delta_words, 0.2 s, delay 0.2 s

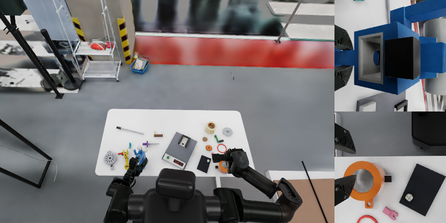R 446 1277 403, 12 99 -2, 1 2 100, 42. L -142 1343 492, 34 53 78, 92 -2 -38, 24. Camera 1399, 2 83 56, 100 -2 0

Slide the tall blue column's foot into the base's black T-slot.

R tipaway 0 close 1 L right 49 up 41 away 24 tipnear 2 cw 3 tipright 6 close 24
